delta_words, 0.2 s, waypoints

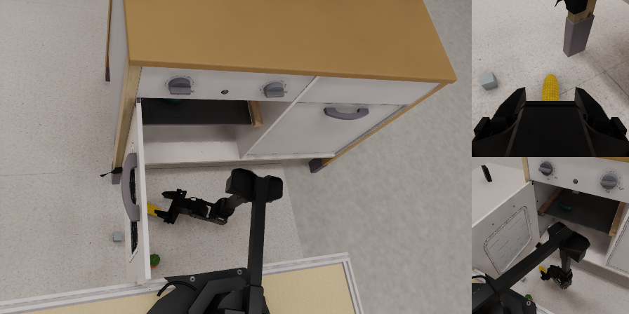R 147 1019 303, -78 58 24, 31 2 95, 50. Camera 1112, 31 86 40, 94 -34 0

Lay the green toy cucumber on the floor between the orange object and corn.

R right 8 up 60 away 13 tipaway 2 ccw 2 tipleft 4 open 6
